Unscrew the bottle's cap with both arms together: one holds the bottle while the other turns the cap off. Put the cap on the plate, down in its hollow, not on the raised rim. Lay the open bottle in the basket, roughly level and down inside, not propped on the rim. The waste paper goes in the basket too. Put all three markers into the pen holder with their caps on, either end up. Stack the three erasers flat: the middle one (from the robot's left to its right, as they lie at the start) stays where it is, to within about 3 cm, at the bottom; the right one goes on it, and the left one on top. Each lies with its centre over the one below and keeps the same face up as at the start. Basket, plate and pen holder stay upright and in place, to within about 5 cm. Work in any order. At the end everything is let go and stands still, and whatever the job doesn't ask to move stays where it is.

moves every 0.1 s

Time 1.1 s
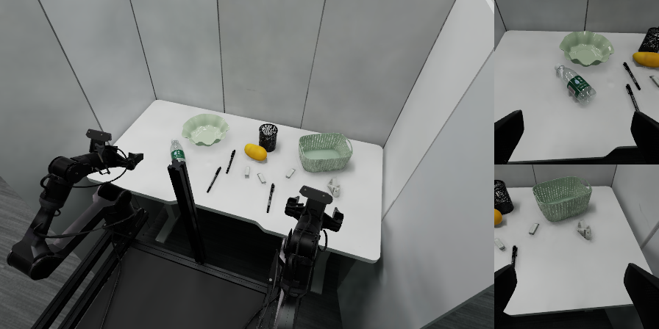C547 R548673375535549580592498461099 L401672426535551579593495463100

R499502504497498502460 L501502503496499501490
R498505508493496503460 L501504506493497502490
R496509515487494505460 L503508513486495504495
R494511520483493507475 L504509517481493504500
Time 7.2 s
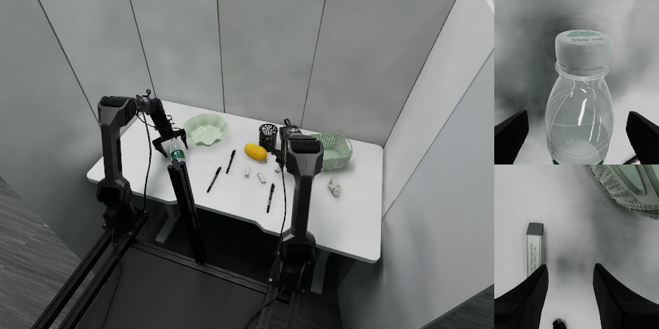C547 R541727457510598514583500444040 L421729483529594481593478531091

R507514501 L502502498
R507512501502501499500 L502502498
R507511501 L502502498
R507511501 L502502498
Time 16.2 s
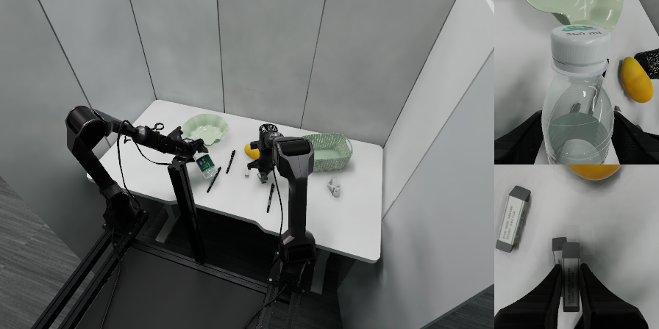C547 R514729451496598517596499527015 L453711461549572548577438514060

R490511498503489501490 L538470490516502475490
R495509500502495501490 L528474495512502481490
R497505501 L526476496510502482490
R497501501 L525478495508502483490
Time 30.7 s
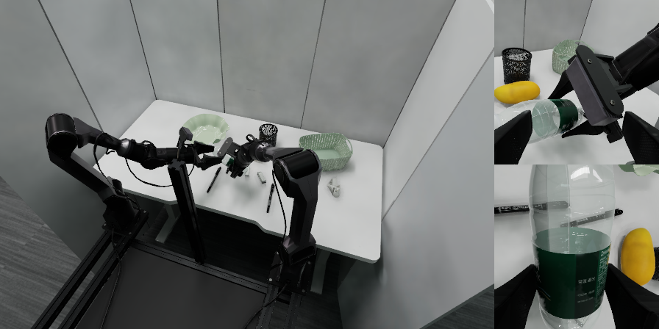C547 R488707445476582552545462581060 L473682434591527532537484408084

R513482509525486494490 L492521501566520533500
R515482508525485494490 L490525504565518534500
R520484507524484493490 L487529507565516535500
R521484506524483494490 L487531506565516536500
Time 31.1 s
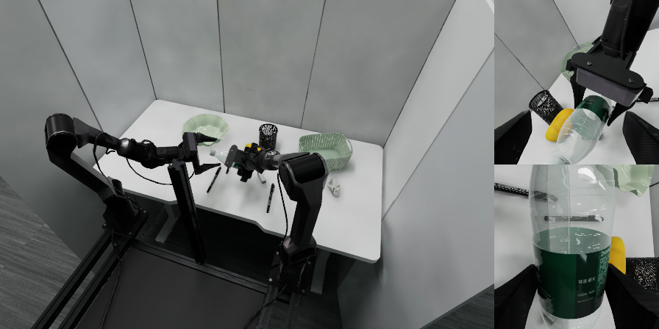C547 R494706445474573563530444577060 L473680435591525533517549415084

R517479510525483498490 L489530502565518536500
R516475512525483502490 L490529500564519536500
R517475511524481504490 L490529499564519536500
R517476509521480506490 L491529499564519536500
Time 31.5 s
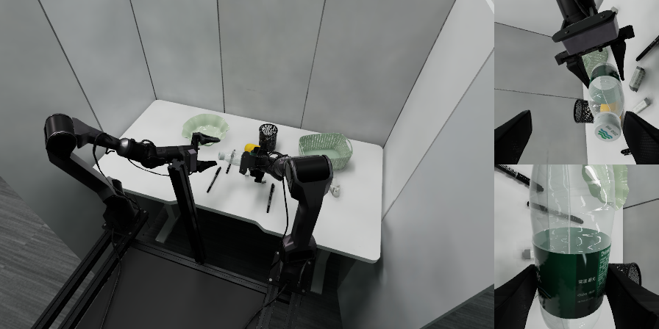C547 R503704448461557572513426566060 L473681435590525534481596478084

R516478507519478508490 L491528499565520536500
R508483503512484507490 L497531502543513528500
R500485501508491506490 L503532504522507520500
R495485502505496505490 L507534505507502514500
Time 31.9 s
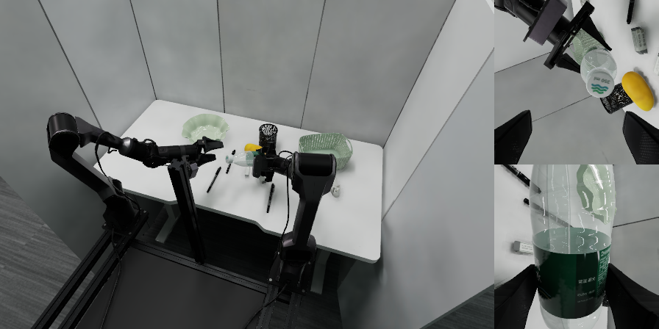C547 R507703449448549570506420560060 L474682437590526535465590524084

R495484504504499505490 L507533504502501511500
R496485504504499504490 L505532502501501511500
R496486504504499504490 L503531501500501511500
R496486504504499504490 L502531500500501511500
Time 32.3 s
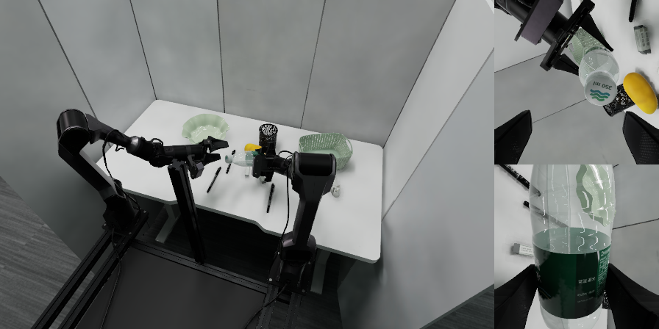C547 R507703449448549570506420560060 L478683438590526535464590524084

R497485504504500504490 L501531500500501511500
R497485504504500504490 L501531500500501510500
R497486504504500504490 L500530499500501510500
R497486504504500504490 L498530498500501511500
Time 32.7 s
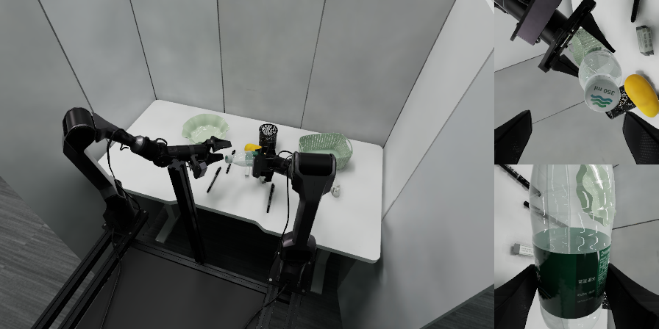C547 R507703449448549570506420560060 L480684439590526535465591523084

R497485504504499504490 L495529497500501511500
R497485504504499504490 L494529497501501511500
R497485504504500504490 L493530497501501511500
R497485504504500504490 L493530497501501511500
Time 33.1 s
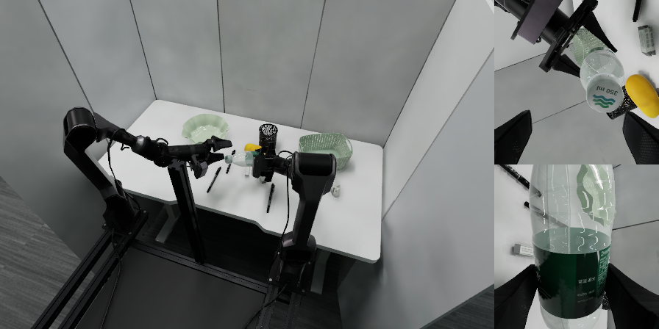C547 R507703448447549570506420560060 L481684440590525535466591523084

R497486504504500504490 L493530496501501512500
R497485504504500504490 L493530496501501512500
R497485504504500504490 L493530496501501512500
R497486504504500504490 L493531497501501512500
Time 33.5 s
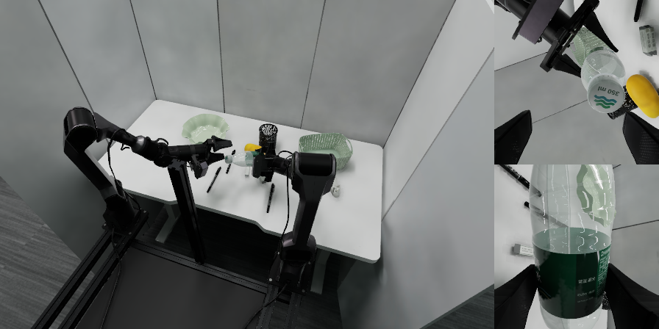C547 R507703448447549570506420560060 L481683439590525535466591523084

R497485504504500504490 L493531497501501512500
R497485504504500504490 L493530496501501512500
R497485504504500504490 L493530496501502512500
R497486504504500504490 L492530496501502512500
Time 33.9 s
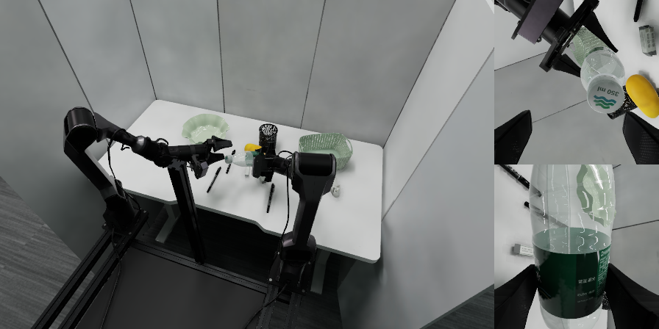C547 R507703448447549570506420560060 L481684439590525535466591522084

R497486504504500504490 L492530497501502512500
R498487504504500503490 L492530497501501512500
R498488504503500503490 L492530497501501512500
R498488504503500503490 L492530497502501512500
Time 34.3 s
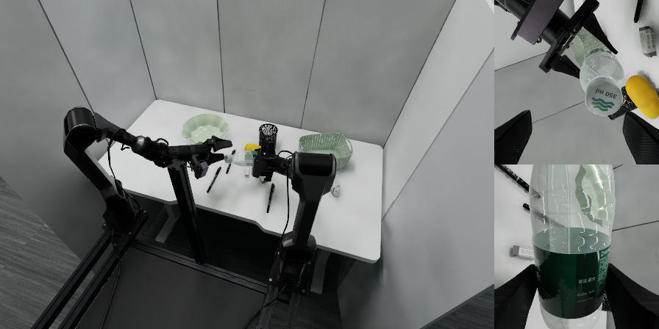C547 R506703449447548570506420559060 L481684439590525535466591522084

R499488504503501503490 L492530497501501512500
R499488504503500503490 L492530497501501512500
R498488503503500503490 L492530497501502512500
R498489503503500503490 L492530497501502512500
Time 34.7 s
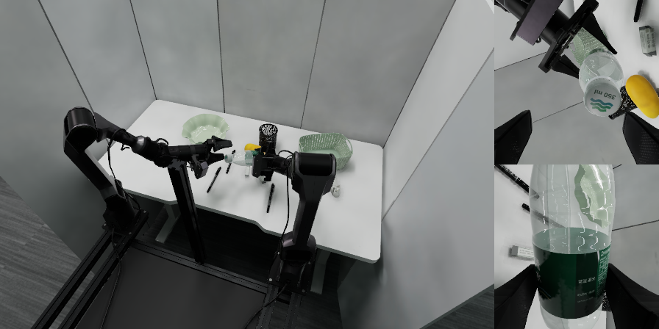C547 R506702449447548570506420559060 L481684439590525535466591522084

R498489503503500503490 L492530497501502512500
R498489503503500503490 L493530497501501512500
R499489503503500503490 L492530497501501512500
R499489503503500502490 L492530497502501512500
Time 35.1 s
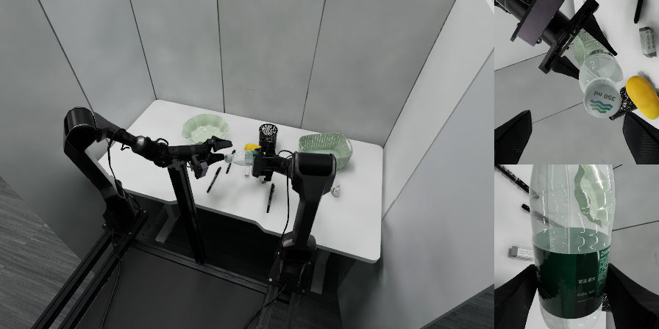C547 R506702449447547570506420559060 L481684439590525535466591522084

R499489503503500502490 L492530498502501512495
R499489503503500502490 L492530498502501512495
R499489503503500503490 L492530497501501512493
R499489503503500503490 L492530497501501512493
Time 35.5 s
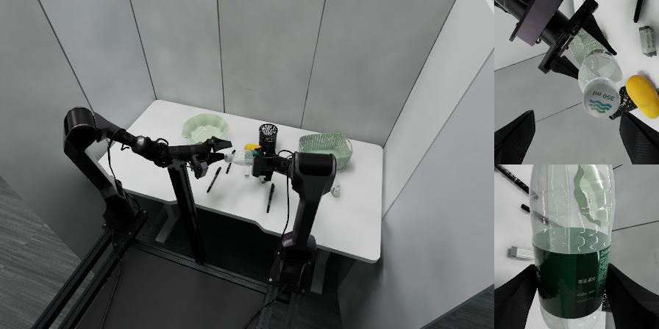C547 R506702449446547570507420559060 L481684439590525535466591522077

R499490503503500502490 L492530497501501512493
R499491503 L492530497501501512493
R499492502 L492530497501501512493
R499492502 L492530497501501512493
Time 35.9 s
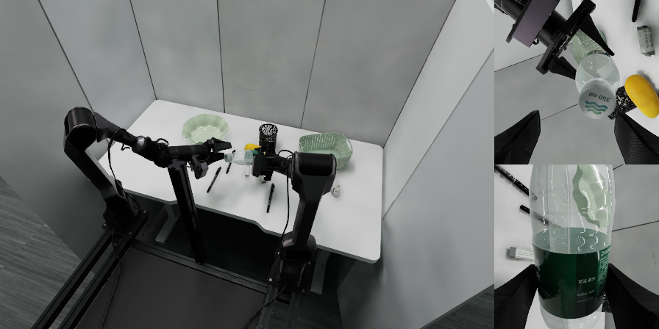C547 R506702449446547570507419559060 L481685439590527535464590523067

R499492502 L493527497501501511493
R499492502 L494520497500501508493
R499492502 L497511498500501504493
R499492502 L498507498500501503493
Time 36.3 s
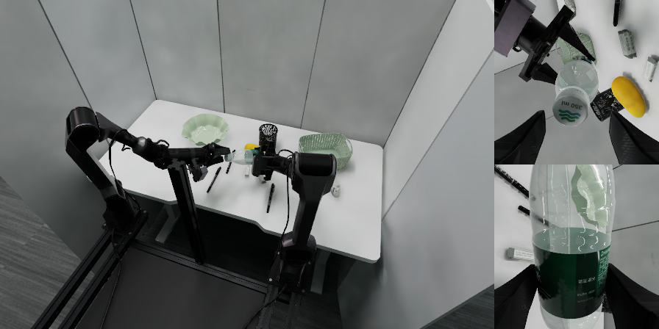C547 R506701449446546570507419558060 L480689439588532535459588523059

R499494502 L498506499500501502493
R500496502 L498506499500501502493
R500496501 L498506499500501502493
R500496501 L498506499500500502493
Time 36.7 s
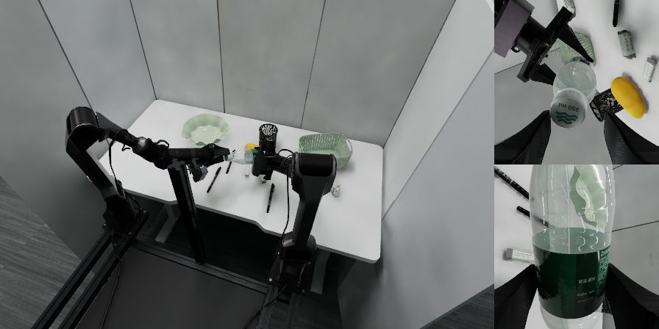C547 R506701449446545571507419558060 L480689439588532535459588523048

R500496501 L498505499500500502493
R500496501 L498506499500501502493
R500496501 L498506500500500503493
R500496501 L497507500500500503493
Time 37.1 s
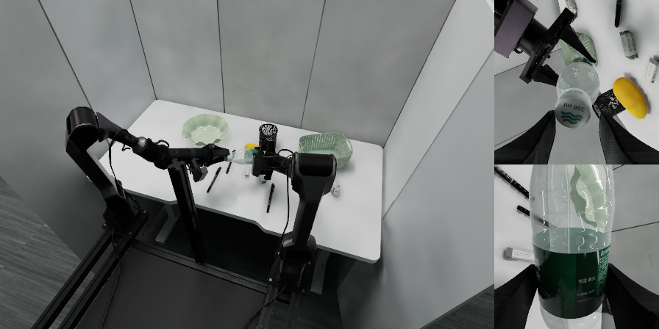C547 R506701449446546571506418557060 L480689439588532534459588524038

R500496501 L497507500500500503493
R499496501 L497507500500500503493
R499496501 L497508500500500503493
R499497501 L497508500500500504493
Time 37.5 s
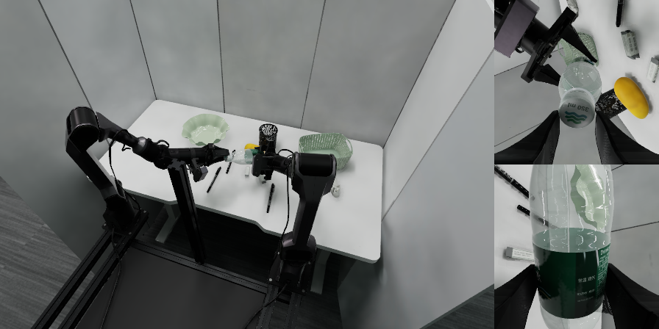C547 R506701449446546571506418557060 L480689439589531534460588524032

R500497501 L497508500500500504495
R500497501 L497508500500500504495
R499497501 L497508500500500504506
R499496501 L497508500500500504500
R499497501 L497508500500500503500
R499497501 L497507500
R499497501 L497506500
R499497501 L497507500499500503500
R499497501 L497507499499500503500
R499497501 L497507499
R499497501 L498506499
R500497501 L498506499
R500497501 L498506499
R499497501 L497506500
R500497501 L502500495
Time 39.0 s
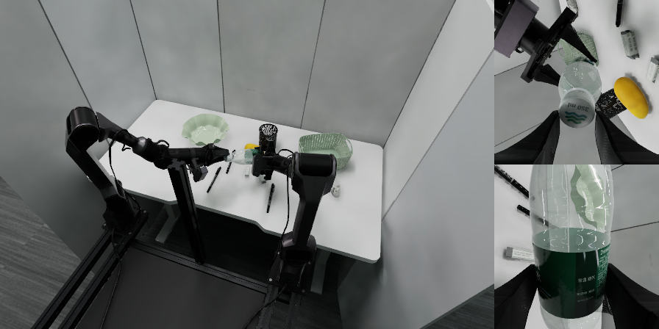C547 R506701449446546571506418557060 L480689439588531535459588524032

R500497501 L506494489
R500497501 L505495490
R499498501 L504497491
L504499492
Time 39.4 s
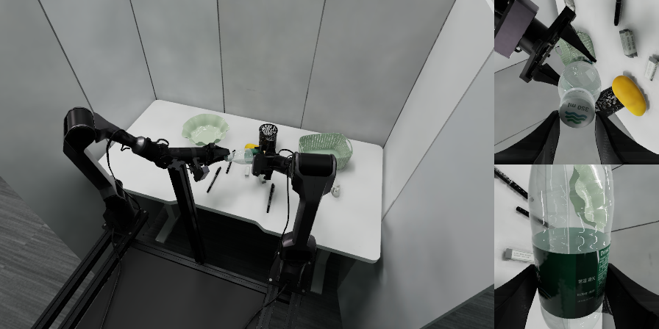C547 R506700449446545571507419558060 L480688438587534536457587523032

L504499492
L504499492
L503499492
L503499492
L503500492
L504500492
L504500492
L503500492480495492500
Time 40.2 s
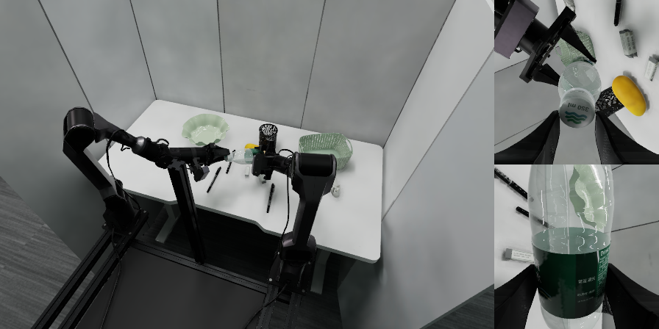C547 R506700449446545571507419558060 L480688438587534537457588522032

L503499492461488484500
L502499492444482478500
L502498492438480475500
L503497492437479473500
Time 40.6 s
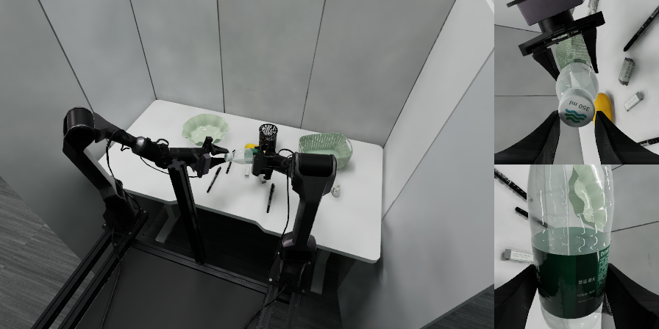C547 R506700449446544571508418557060 L480689438586536536478590463031

L503495492438479473500
R501502499 L503495492439480473500
R501503498 L503495492439480474500
R501504498 L502494493440480474500
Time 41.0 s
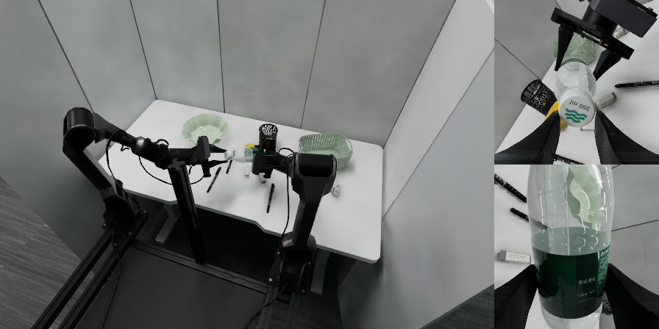C547 R506699450446543572509418556060 L480689437586536535516546413031

R500504498 L502494494441480474500
R500505497 L501494495441479474500
R499505496 L501494495440479474500
R498505496 L500494496440479474500
